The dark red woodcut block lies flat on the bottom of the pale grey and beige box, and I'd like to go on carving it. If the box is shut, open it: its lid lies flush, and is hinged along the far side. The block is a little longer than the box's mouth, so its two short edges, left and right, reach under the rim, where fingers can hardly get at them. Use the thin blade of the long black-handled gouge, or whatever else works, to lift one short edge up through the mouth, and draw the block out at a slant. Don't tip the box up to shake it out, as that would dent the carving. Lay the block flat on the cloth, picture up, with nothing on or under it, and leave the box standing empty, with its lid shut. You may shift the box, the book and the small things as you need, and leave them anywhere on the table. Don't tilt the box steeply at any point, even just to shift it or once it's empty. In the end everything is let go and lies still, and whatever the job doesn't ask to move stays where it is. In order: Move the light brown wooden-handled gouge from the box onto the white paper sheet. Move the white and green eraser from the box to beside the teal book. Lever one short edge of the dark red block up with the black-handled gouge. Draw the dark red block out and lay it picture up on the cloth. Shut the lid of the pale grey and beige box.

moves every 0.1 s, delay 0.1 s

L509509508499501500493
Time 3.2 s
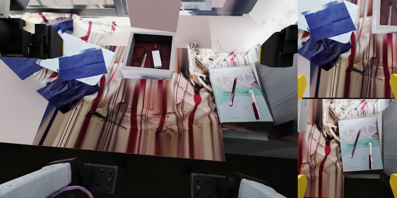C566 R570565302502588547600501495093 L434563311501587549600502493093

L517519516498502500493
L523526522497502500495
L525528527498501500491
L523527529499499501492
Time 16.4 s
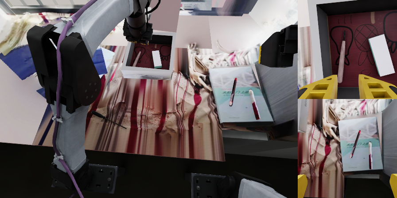C566 R570565302502588547600501495093 L485616364494594533598513482020

L488558495492500517508
L487555498493500514500
L489554500494500510500
L491552502495500507500
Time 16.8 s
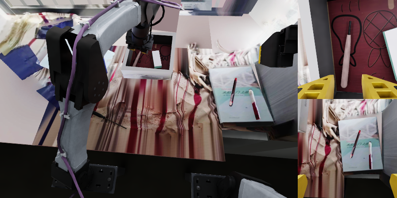C566 R570565302502588547600501495093 L483624363485594530596522481027

L492548504496500505500
L494541504497500505500
L494539503497500504500
L492539502496500504500
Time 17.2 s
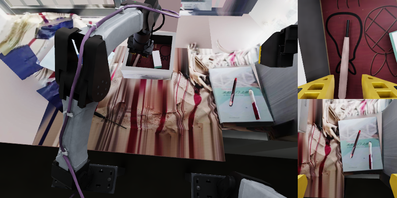C566 R570565302502588547600501495093 L483630364483594529595523480027

L492536500496499504500
L491537500495499504500
L491538499495499505500
L491537499495499505500
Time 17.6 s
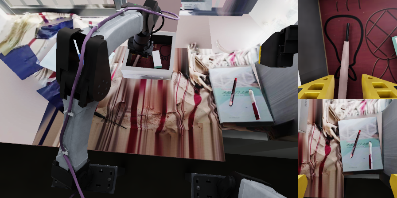C566 R570565302502588547600501495093 L483632365483594530595523480027

L491538499495499504500
L491537499496499504500
L491536499496499504500
L491534497495499504500
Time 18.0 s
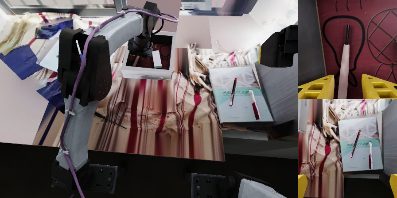C566 R570565302502588547600501495093 L482635366483594530595523481027

L492532497495500504500
L492531496495500504500
L493531496495499504500
L492531495495499504500
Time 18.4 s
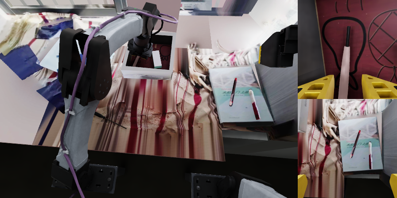C566 R570565302502588547600501495093 L482635367483594531595523480027

L493530495495499504500
L492530495495499504500
L493530495495499504500
L492530495494499504500
L492529495494499504500
L492529495494499504500
L493529495495499504500
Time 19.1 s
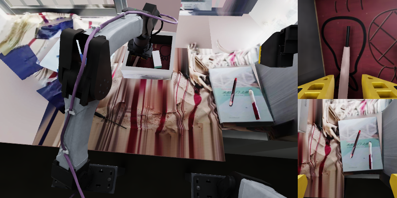C566 R570565302502588547600501495093 L482636367483594531595523480027

L493528495495499504500
L493528495495499504500
L493528495495499504500
L493528495495499504500
L493528495495499504500
L493525495495499504500
L494518496496499503500
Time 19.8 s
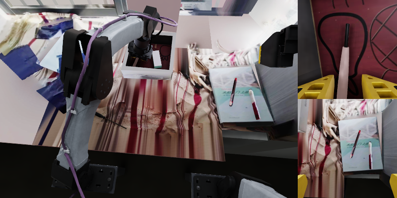C566 R570565302502588547600501495093 L482638366482594529595524480027

L495518496496499503500
L495518496496499503500
L495518496496499503500
L495518496496499503500
L495518496496499502500
L495518496496499502500
L494518496496499503500
L494518496496499503500
L495518496496499503500
L495518496496500499496
L496519496495501495500
L497519496494502492494
L497519495493503489500
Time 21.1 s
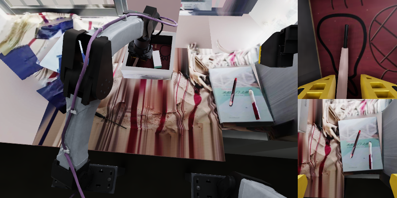C566 R570565302502588547600501495093 L482638367483594530595523480024

L497519495493504487495
L498519495493504487500
L497519495494503491490
L497518494494502494491
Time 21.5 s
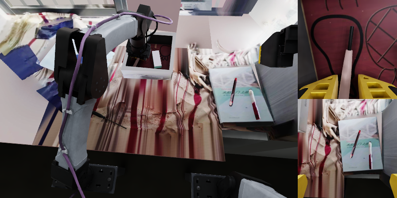C566 R570565302502588547600501495093 L482639367495596528596511476017

L496518494495501498495
L494517494495500499500
L494517494495500499500
L494517494495500500500
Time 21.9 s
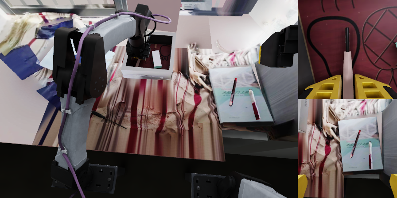C566 R570565302502588547600501495093 L483639367499596527596508475011

L494517494496500500489
L494517494496500500489
L494517494496500500491
L494517494495500500491
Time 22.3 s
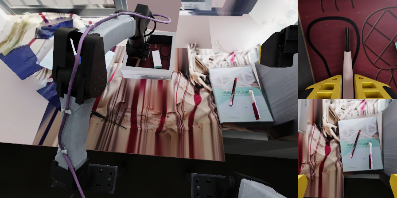C566 R570565302502588547600501495093 L483639367499596527596508475010

L494517493495500500491
L494517494495500500491
L494517494496500500491
L494517494495500500491
L494517494495500500491
L496507497497500500491
L498496501498500499491
L501487504499500499491
L503477508501500498491
L506466508502500497491
L508460507503500497491
L506452500503499494491
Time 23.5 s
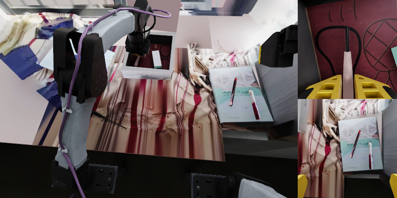C566 R570565302502588547600501495093 L483634370500596529597508475010

L504447493502498492491
L502447488501498492491
L503438490503497490491
L505441495505497490491
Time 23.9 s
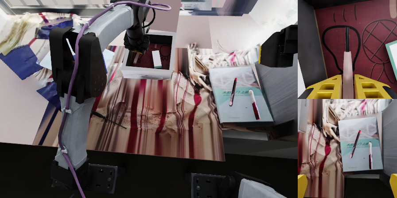C566 R570565302502588547600501495093 L482630368500596527597507476010

L507449498506498491491
L507459499505499492491
L507465499504499493491
L507466499504499493491
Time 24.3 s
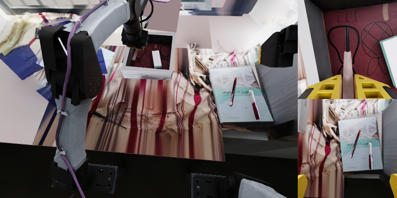C566 R570565302502588547600501495093 L482624368501596528597505477010

L507466499504499493491
L507466500504499493491
L507466500504499493491
L507466500505499493491
L507466501505499493491
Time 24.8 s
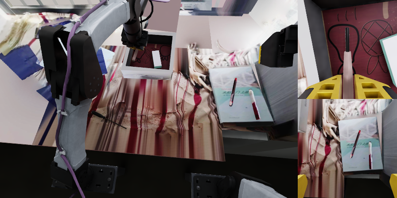C566 R570565302502588547600501495093 L482624367501596528597505477010

L507467501505499493491
L507467501505499493491
L507467501505499493491
L507467501505499493491
L500500500500500500491
L500500500
L499503500
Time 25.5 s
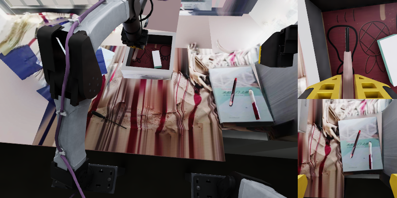C566 R570565302502588547600501495093 L482623367503596528597504477010

L500503500
L502493500501500498491
L505484500502500496491
L506480500502499495491
L506475500503499495491
L505475501503499495491
L504478500503500496491
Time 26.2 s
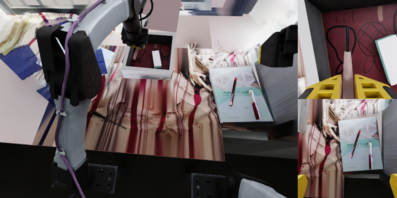C566 R570565302502588547600501495093 L483621367504596529597503478010

L503483500503500497491
L503486500502500497491
L502488500
L502490500
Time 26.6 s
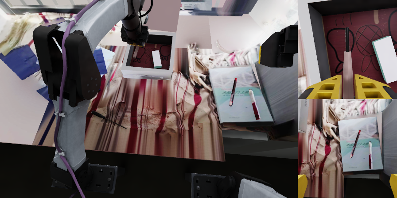C566 R570565302502588547600501495093 L483619368505595530597502478010

L502490500
L502490500
L502490500
L502490500
L502490500
L502490500
L501491500
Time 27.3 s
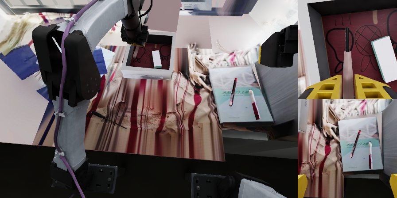C566 R570565302502588547600501495093 L484618368506595530597501477010

L501494500
L500497500
hold
hold
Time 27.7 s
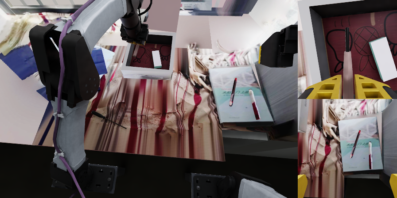C566 R570565302502588547600501495093 L484617368507595531597500478010

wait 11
R491508509500499500495 L491499490499499501491
R481516517500498500495 L482499479498498501491
R478520522 L478500474497497501491
R479519525501500499495 L474503473498497501491
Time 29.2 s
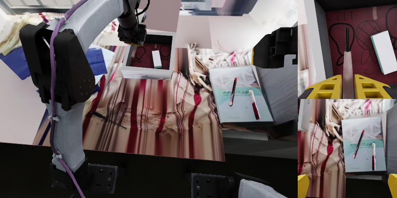C566 R566568304499589546600502499088 L481614363506595529598500479010

R483518529502502499495 L474508474498497501491
R482520531502501499500 L472513469497497501491
R489515524 L482512480
R489514523502502499494 L482510481499499500491
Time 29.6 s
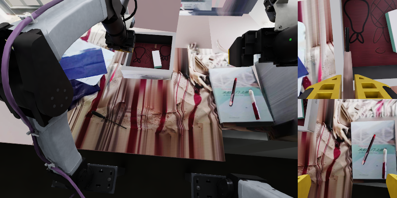C566 R558575310497589545600502502084 L471613353504596527599500484010

R486514524502502499494 L481510479499499500491
R481519528 L474513469496499501491
R486517523 L480511477497499501491
R486518524501502499495 L481515479497500501491
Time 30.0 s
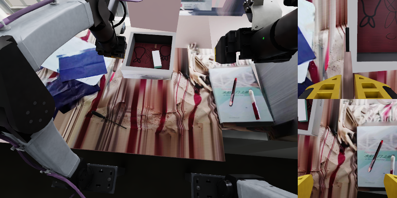C566 R552579316497589545600502504079 L464612345504597526599500488010

R483518526502501499495 L482523476496501502491
R480520527 L481528472495501502491
R478524530501500499495 L484530477496501502491
R477525531501501499495 L489530483
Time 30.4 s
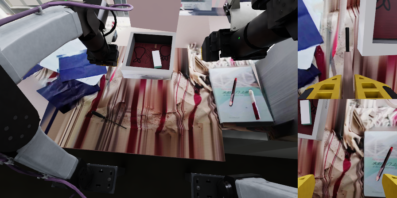C566 R546585322496590544600502506073 L458615337502597523600500491010

R479522530502501499500 L493531488500504501491
R477521530502500499494 L495536489500504501491
R477520532502500499494 L496539492500504501491
R478518531 L497539493500503501491
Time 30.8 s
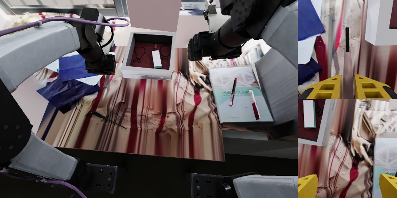C566 R537594330495591542600501509065 L455623332502598522600500492010

R476516533503500499495 L498541493501503500491
R475513535505500500495 L498543493501503500491
R476510534506500500500 L498542493500503501491
R475513535505500500495 L499535496500504501491
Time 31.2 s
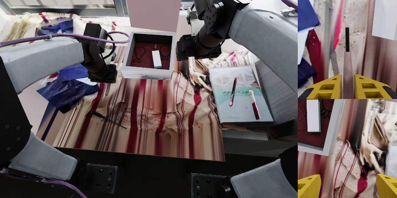C566 R529602337494591540599501512060 L454631330502597523600500492010

R474514535504500499495 L499532498500504501491
R475513534504500500500 L499532496498503501491
R474515532503501498500 L499533493497503501491
R473516531502502497500 L499535492495503501491
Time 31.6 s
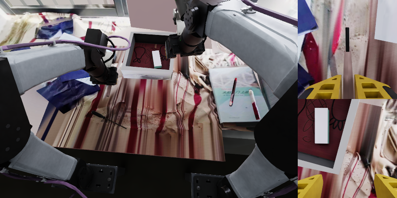C566 R522608344494592540599501514056 L454633331503596527600500491010

R479511526502503497500 L499534490494503502491
R479514524500503497495 L498535490494503502491
R480516523499504496495 L498535489494503502491
R484514520499504496500 L498534489494503502491
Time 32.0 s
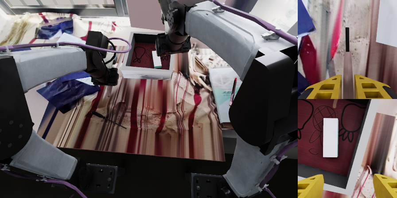C566 R514612352495591541599499514052 L454636332503596528600499491010

R485518512497503495500 L498532488494503502491
R489518507495503495500 L498529488494503502491
R490516509496504495500 L498527488494503502491
R491515507496503495500 L498527488494503502491
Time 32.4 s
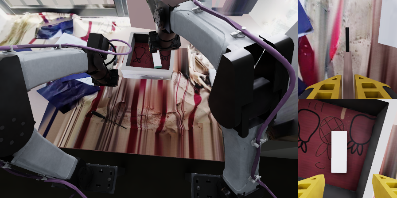C566 R507616359496591541599498513051 L454637332503596528600499491010

R495515502495503495500 L498527488494503502491
R497513500495503495500 L498527487493503502491
R498512500496503496500 L498527487493503502491
R498512500496502496500 L498527487493503502491
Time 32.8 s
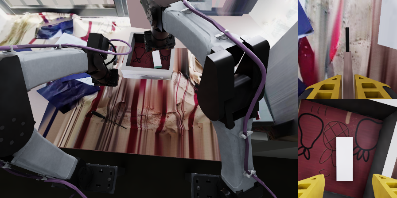C566 R504618361498592540599497512051 L454637332503596528600499491010

R498513500496502496500 L498527486493503502491
R497513500496502495500 L498527487493503502491
R498513500496502495500 L498527487493503502491
R500511498496502496500 L498527487493503502491
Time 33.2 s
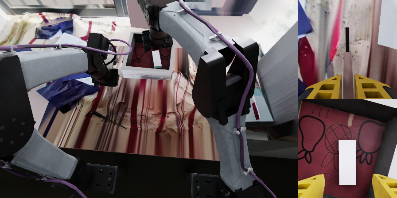C566 R502619362498592539599497512051 L454637332503596528600499491010

R502510496496502496500 L498527487493503502491
R504509495497502496500 L498527487493503502491
R503508496497502496500 L498524487494503502491
R503508496497502496500 L499514492496502501491
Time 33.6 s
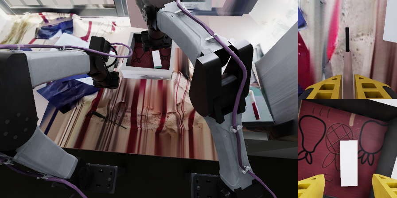C566 R502620362499592538599496512051 L454641330502597525600500490010

R503508496497502496500 L499508495
R503509497498501497500 L499508495
R503509497498501497500 L499508495
R503509497498501497500 L499508495
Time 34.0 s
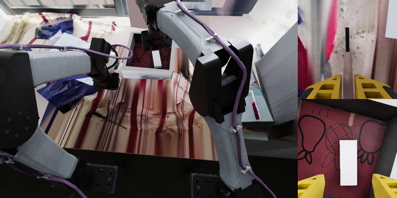C566 R502620362500593538599496511051 L454642330502597524599500489010

R503509497498501497500 L499508495
R502510497498501497500 L499508495
R503509497498501497500 L499508495
R502509497498501497500 L499508495
R502509497498501497500 L499508495
R502509497498501497500 L499508495
R502516497496501497500 L499508495498500501514
R502523497495501497500 L499508495498500501505
R502528498494501497500 L499508495498500501517
R501528499494501497500 L497508495498500502510
R501524500495501498495 L497493495499499502508
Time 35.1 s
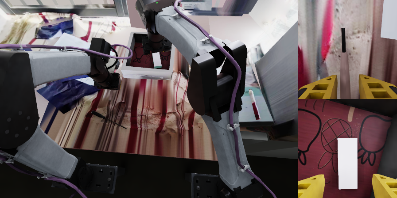C566 R502626362502594535599494511051 L455642330505597524599498488024

R501520500496501498495 L494478496500499503500
R501512499497501499500 L494477496500499503500
R501510501 L494462497502499503500
R501511501498501500500 L495447501505499502500
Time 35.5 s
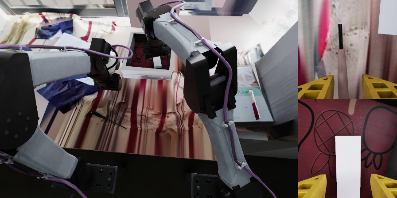C566 R502632362504595531599493512047 L455642329506597522599497488027

R501510502 L496447505507499502500
R500511502 L497446505507496501500
R500511503 L496451499504494501500
R500511504499501500500 L496458493499487500500
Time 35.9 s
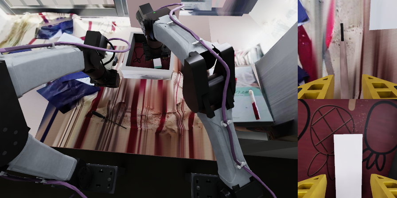C566 R503635361504596529599492512047 L455633328506597524599497488027

R500513505 L496461492497480498500
R500515505 L496466490495475497500
R500513504 L496469487493473496500
R499511506 L497471484492472496500
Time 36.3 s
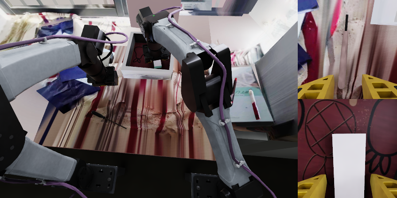C566 R503638361505596528599491512047 L455628324505599516600494505027

R499513505500501501500 L497472483492472495500
R500514504 L498474482492472495500
R500512503 L499474481491471494500
R500509503 L500473481491471494500
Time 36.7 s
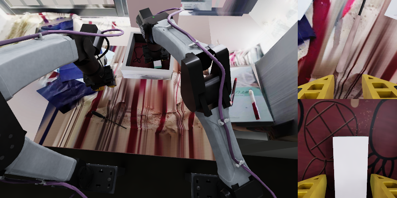C566 R502639362505596528599492512047 L453626320505600508596493527027

R500509503 L501473482492471493500
R500509503 L501473481491472494500
R499509503 L501473480491472494500
R499509503 L501472480491472494500
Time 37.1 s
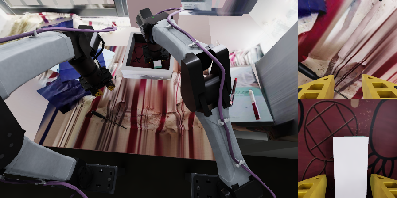C566 R502639362505596528599492512047 L453625315509600498586493551027

R500509503 L502473480491472494500
R500509503 L502473480491472494500
R499509503 L502474479491472494500
R499509503 L502476479490472494500
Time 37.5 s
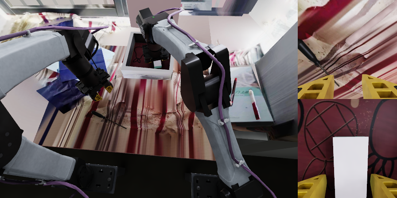C566 R502639362505596528599492512047 L452624310516598491571495571027

R499509503 L502479477490472493500
R500509502 L503486470490476494500
R500509502 L503492463491480495500
R500509501 L503499462493487497507
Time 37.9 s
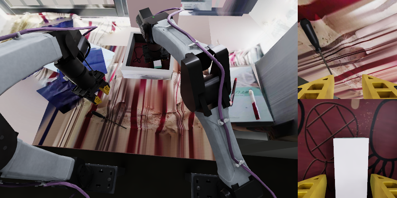C566 R502639362505596529599492512047 L452623305524596487552498585027

R500509501 L502501469497491499507
R500509501 L501502479500494500500
R500509501 L501501486502495500500
R500509501 L501498492503496500500
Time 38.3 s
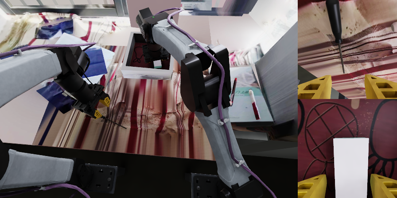C566 R502639362505596529599492512047 L452628295526595482546504589034

R500509501 L501496493503497500500
R500508501 L500495495503497500500
R500508501 L500495494503497500500
R500508500 L500495493502497500500
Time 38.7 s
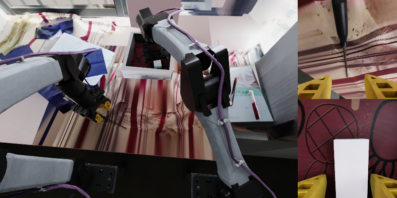C566 R502639363504596529599492511047 L452631293526595483546503589034

R501508500 L501495493502497500500
R501508498 L501495494502497500500
R501508498 L501493496502497500500
R501508498 L501491498502497500500
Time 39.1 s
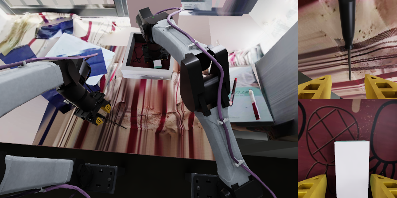C566 R502639363504595529599492511047 L452632291526595483546503589034

R501508498 L501489499502497500500
R501508498 L501489498502497500500
R501508498 L501489498502497500500
R501508498 L501489498502497500500
